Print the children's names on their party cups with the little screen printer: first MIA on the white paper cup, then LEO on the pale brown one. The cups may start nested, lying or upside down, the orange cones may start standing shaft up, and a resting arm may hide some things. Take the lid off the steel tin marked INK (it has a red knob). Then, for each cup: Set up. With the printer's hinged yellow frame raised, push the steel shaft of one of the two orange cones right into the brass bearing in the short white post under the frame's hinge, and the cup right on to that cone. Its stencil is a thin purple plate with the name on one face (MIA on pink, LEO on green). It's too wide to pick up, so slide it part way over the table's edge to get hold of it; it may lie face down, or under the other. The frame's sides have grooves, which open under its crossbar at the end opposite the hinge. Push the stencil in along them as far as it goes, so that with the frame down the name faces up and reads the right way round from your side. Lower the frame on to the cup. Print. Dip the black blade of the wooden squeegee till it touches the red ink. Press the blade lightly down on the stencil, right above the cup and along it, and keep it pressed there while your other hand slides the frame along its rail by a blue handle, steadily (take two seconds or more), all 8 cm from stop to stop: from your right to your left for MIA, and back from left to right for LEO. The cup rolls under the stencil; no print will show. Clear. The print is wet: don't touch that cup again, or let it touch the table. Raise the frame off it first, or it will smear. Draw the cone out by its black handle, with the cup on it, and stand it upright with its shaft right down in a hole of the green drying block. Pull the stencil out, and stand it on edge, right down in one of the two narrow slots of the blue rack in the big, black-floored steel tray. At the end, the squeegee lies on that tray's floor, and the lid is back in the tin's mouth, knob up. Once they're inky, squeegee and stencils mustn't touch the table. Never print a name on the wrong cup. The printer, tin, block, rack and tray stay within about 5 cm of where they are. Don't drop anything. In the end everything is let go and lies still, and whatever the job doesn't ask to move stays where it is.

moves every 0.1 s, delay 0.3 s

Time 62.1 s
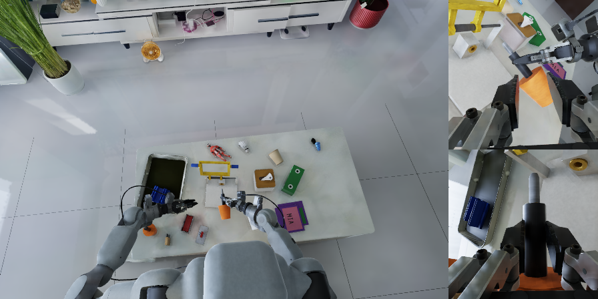C565 R497841335430556546568571517021e594787222 L464818323587537532549434443027e383748222

R497520510492505499490 L481513511
R498513505495503499490 L489507508
R498510504496502500490e506499514 L491506506
R500511505496503500490e511498517 L492505505
R501512505497503499490 L490506506
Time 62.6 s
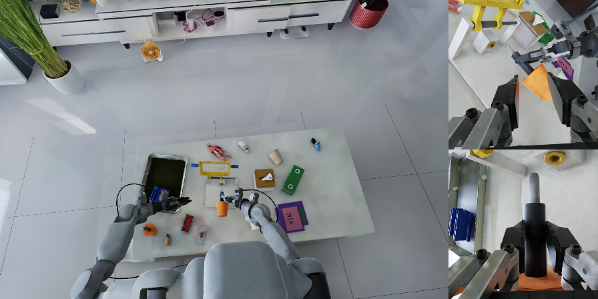C565 R496850340435562544570572501021e589789229 L456823328587538533550434443027e385752226

R499510502497502499490 L492505506
R499509502497502499490e508498514 L493504505
R499507503497502500490e512496518 L494504504
R501509503497501499490 L494504504
R500509502497502499490 L494504505
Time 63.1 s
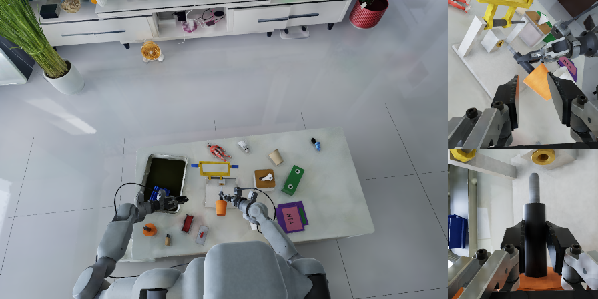C565 R495854342437565543570571494021e590789233 L452826330587538533550434443027e386754228

R500505501 L496502504
Re506498506 L498500503
Re507497506
R502502500
hold
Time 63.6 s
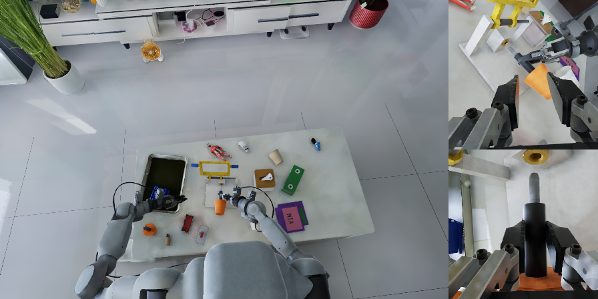C565 R494857343439567542570571490021e591789238 L450828331587538533550434443027e387755230

hold
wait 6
R501496505499500500490
R503493510498500500490
R503494514
R501498512e508496518
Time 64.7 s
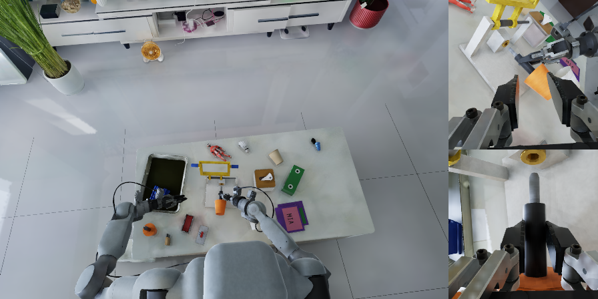C565 R495857343439567542570570489021e593788240 L450827331587538533550435443027e387755230

R499502505e511495517
R500502504
R500502507
R499501508
R499500509
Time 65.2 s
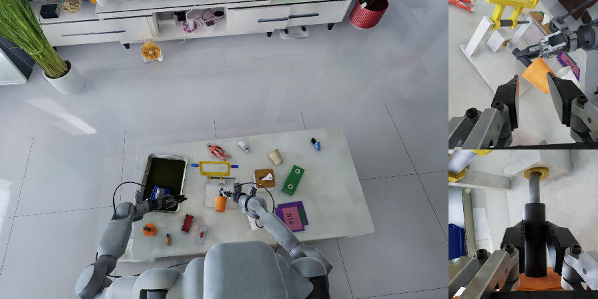C565 R495856347439568541570570488021e595787245 L450827331587538533550435443027e387755230

R500499507e504497510
R500499504e505497508
R500499502
R499499501
R499499501
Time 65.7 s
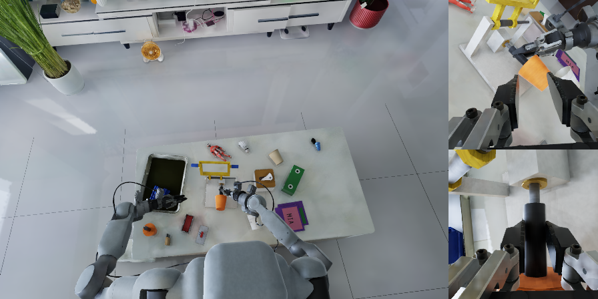C565 R495857350439568541570570488021e596787249 L450827331587538533550435443027e387755230

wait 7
R500499504
R500500507
R500501509
R500501509
R500501506e505496511
R500501505e506495512
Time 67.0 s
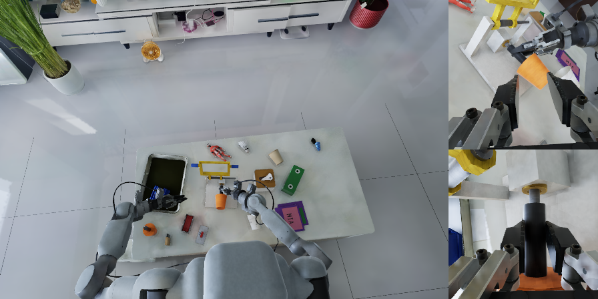C565 R495857351439568541570570488021e596786250 L450827331587538533550435443027e387755230

R500501506
R500501505
R500500503
hold
hold
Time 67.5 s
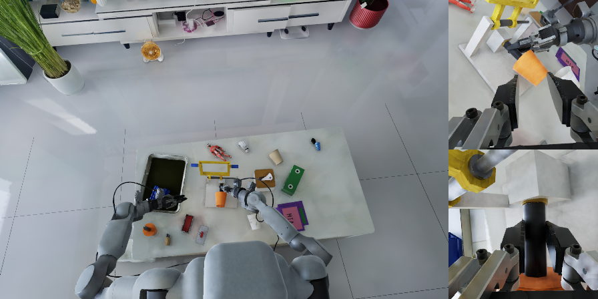C565 R495858354439568541570570488021e597785255 L450827331587538533550435443027e387755230

hold
R501500501500500500518
R501500501500500500518
R501500500500500500516
R501503498500500500505
R501503497
R502504496
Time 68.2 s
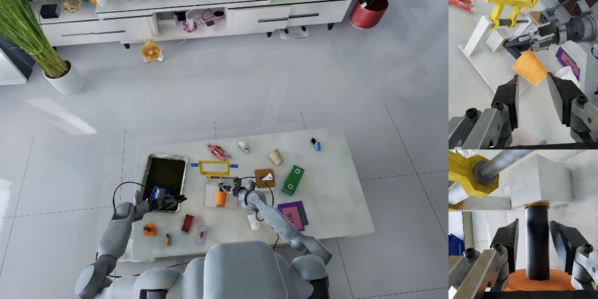C565 R495857356439567541570570489035e596785255 L450827331587538533550435443027e387755230

R501504496
R510494491
R519484485
R523478483
R521477482
R521482478502498496511
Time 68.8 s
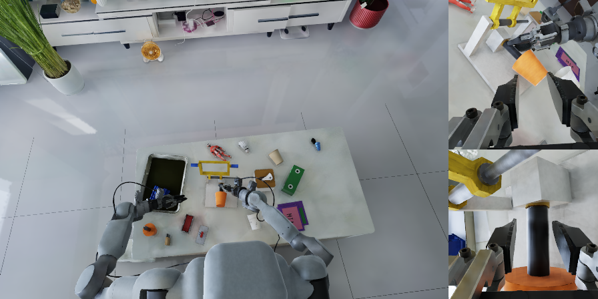C565 R497855355439567542570571488038e599785254 L450827331587538533550435443027e387755230

R523489474504497491511e529484487
R521493470505496489515e528484487
R520495468506495489509
R519497465506495489510
R519499465505496489506
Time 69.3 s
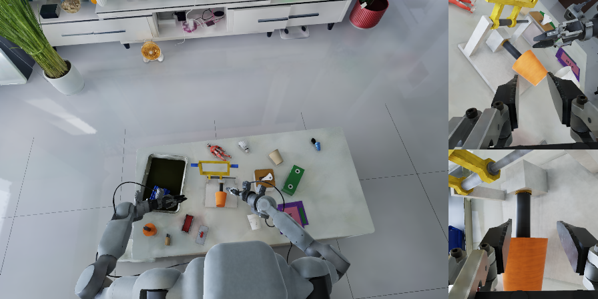C565 R509846346444570544576565492048e611779247 L450827331587538533550435443027e387755230

R518498465505496489508
R519497465505496489505
R519498465505496489507
R519498466504496489505
R519500465504496489507
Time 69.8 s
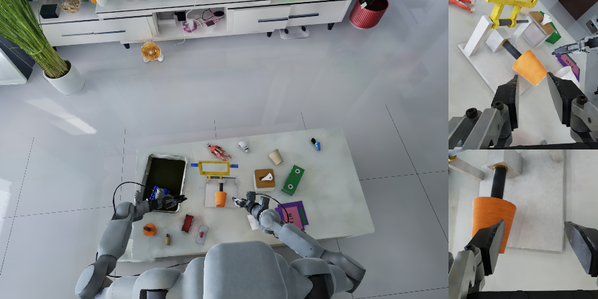C565 R519844333456575549587548504062e622771239 L450827331587538533550435443027e387755230

R520500466505496489505e513485480
R520502464504496490507e512485480
R521503465503496490505
R522505467503496490508
R520507466503497490506
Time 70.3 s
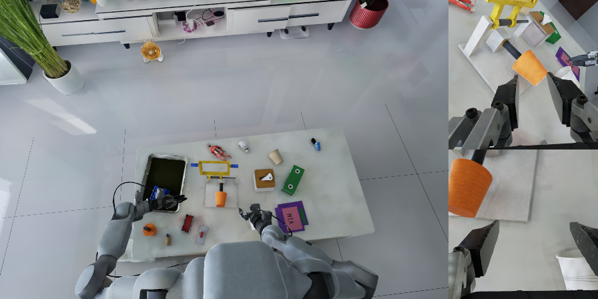C565 R529843318469577555595529513071e629764232 L450827331587538533550435443027e387755230

R512506476501498494500
R509506478501498495507
R513505481502498494506
R513508475501498494505
R508505485500498497500
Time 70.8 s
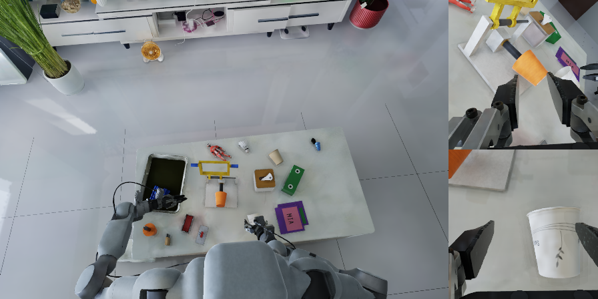C565 R538845306478578559597514519080e633757227 L450827331587538533550435443027e387755230

R507505487500499497511
R508504489501499496511e501497492
R508506486500499496508
R507506488
R507505490500499497500
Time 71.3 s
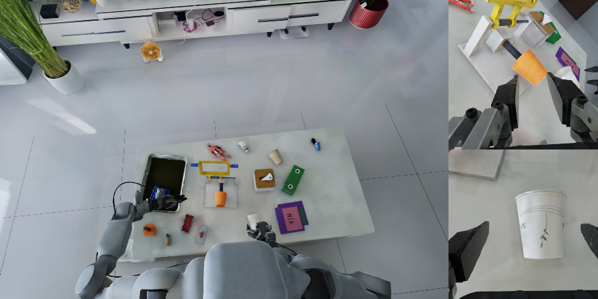C565 R542846300482577561597506521091e635755225 L450827331587538533550435443027e387755230

R507505490500499497500
R507505489500499497500
R507504490
R505504492
R504503495
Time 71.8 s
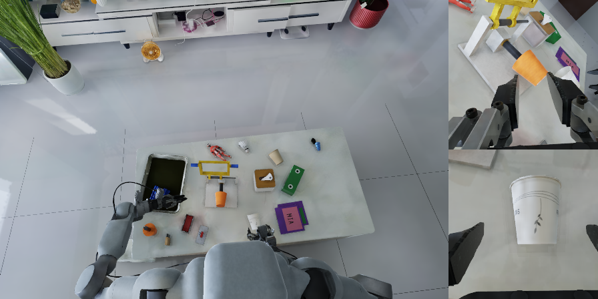C565 R544847297484577562597502522096e635754223 L450827331587538533550435443027e387755230

R503502496
R502502496
R502502496
R502502496
R502502496
R502502496
R502502496
R502501497
R501501499
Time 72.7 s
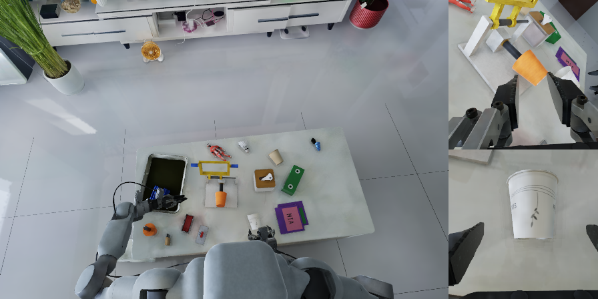C565 R545848295485577562597501523096e636753222 L450827331587538533550435443027e387755230

hold
hold
R499510506
R497519513
R497523516
R497520516
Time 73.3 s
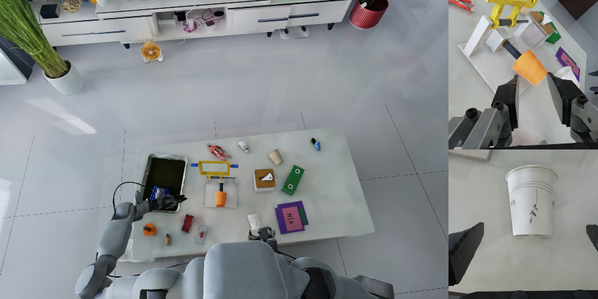C565 R545849295485577561597501523096e635753222 L450827331587538533550435443027e387755230

R499514511
R499511509
R498511508
R498510508
R499506505
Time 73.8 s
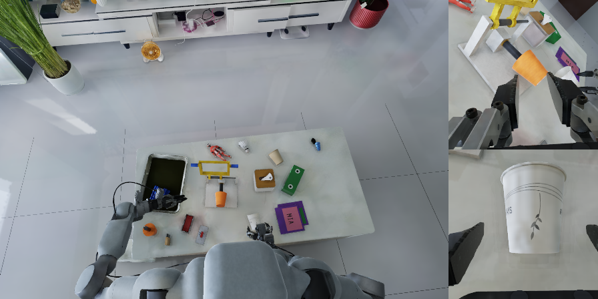C565 R544858301485577562597500523096e631760224 L450827331587538533550435443027e387755230

R499505504
R498505504
R498506505
R498507505
R498506505
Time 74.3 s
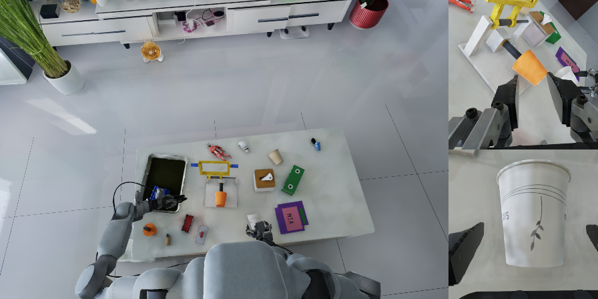C565 R543861304485577562597500523096e629762224 L450827331587538533550435443027e387755230

R499503503500500500494
R499501501500500500494
R499500500500500500488
R499500500500500500488
R499500500500500500488
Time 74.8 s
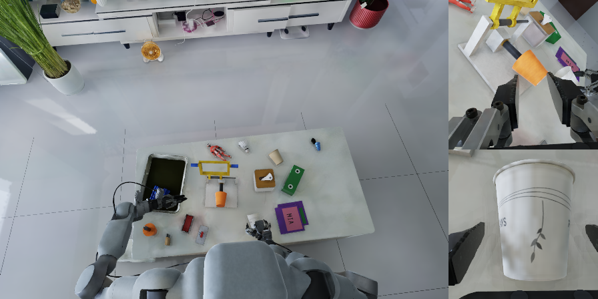C565 R543863306485577562597500523093e628764225 L450827331587538533550435443027e387755230

R499500500500500500488
R499500500500500500488
R500500500500500500488
R500500500500500500488
R500500500500500500488
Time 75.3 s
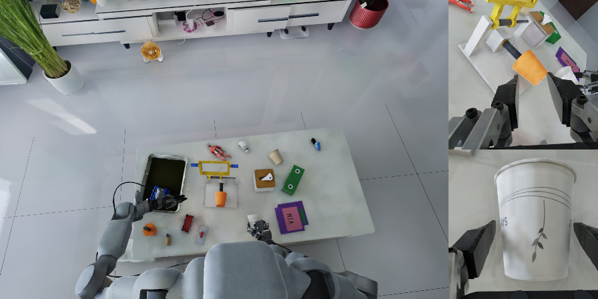C565 R543863305485577562597500523074e628764225 L450827331587538533550435443027e387755230

R500500500500500500488
R500500500500500500488
R500500500500500500494
R500500500500500500494
R500500500500500500494
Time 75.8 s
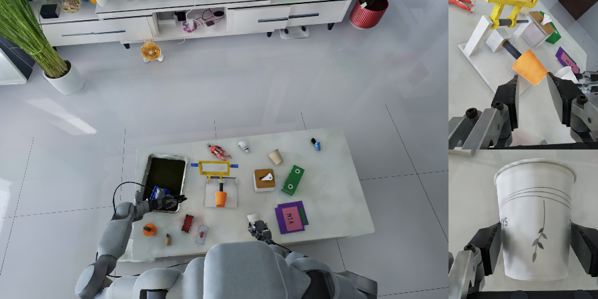C565 R543863306485577562597500523060e628764225 L450827331587538533550435443027e387755230

R500500500500500500504
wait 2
R500483500
R500466500
R484469502497501506500
R470481502494503511500
R463491504494504513500
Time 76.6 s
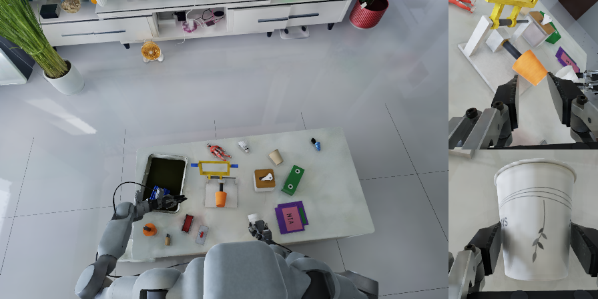C565 R544860305486578561597499523060e628764225 L450827331587538533550435443027e387755230

R461494505493504513500e483518494
R463497504492504512500e480519494
R465498505492504512500
R465499503492504511500
R465499504493504510500
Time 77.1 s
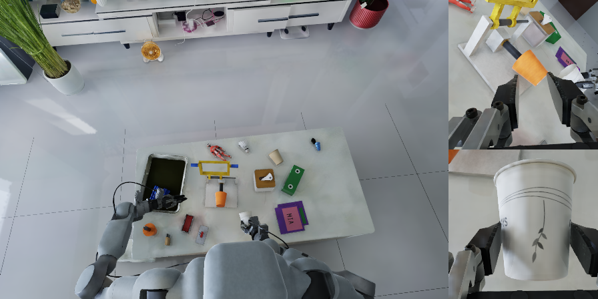C565 R527853306473581553596522516060e624768225 L450827331587538533550435443027e387755230

R464498503493504510500
R465498503493505509500
R479498504497503505500e482512496
R481499503498503504500e482511494
R481501502497504504500
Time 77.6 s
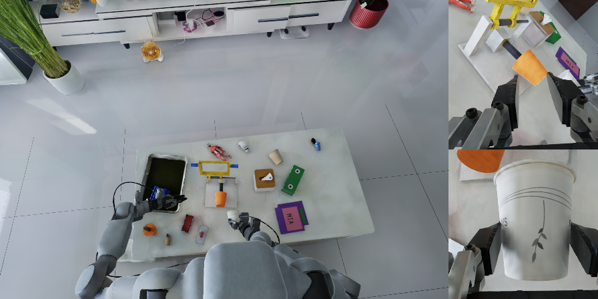C565 R511853307463581544592539506060e615776224 L450827331587538533550435443027e387755230

R477499501496504505500
R488500502498502503500
R491500503499502502500
R491500503499503502500
R488499503499503502500
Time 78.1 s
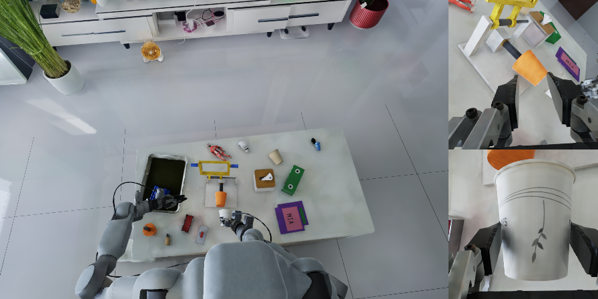C565 R501853309459581543589546499060e605781223 L450827331587538533550435443027e387755230

R491500502499502502500
R492500502
R493500502499502502500
R492499502499502502500
R493500501499502501500
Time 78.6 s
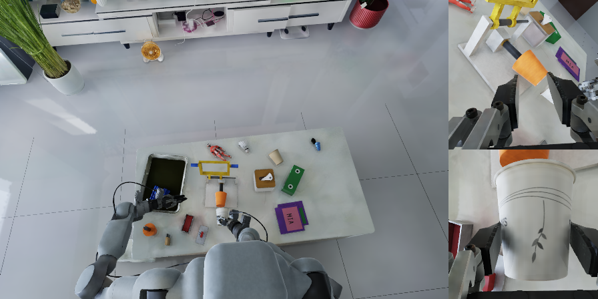C565 R497853310458580543587548495060e601784223 L450827331587538533550435443027e387755230

R496500502
R498500501
hold
hold
hold
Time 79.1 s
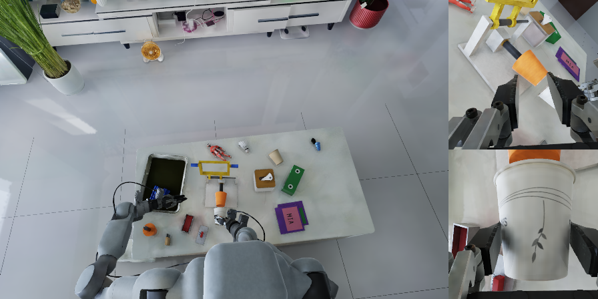C565 R494852311458580543586550492060e598785224 L450827331587538533550435443027e387755230

R501500511
R501501521
R502501529
R501502528
R500503528
R500503526
R501502517
